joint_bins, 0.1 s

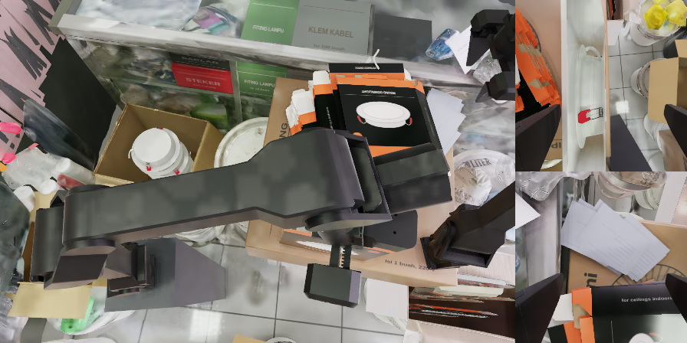R joints -15 103 95 -83 0 81, 315 -394 154, -2 0 -100, -99 11 2, 86. L joints -85 100 103 -76 7 20, 14 -65 218, -9 -31 -95, -96 27 1, 85. Camera -53 57 684, 36 -1 -93, -7 -100 -2

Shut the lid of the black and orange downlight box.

128 128 128 128 128 128 255 127 127 126 129 128 127 254
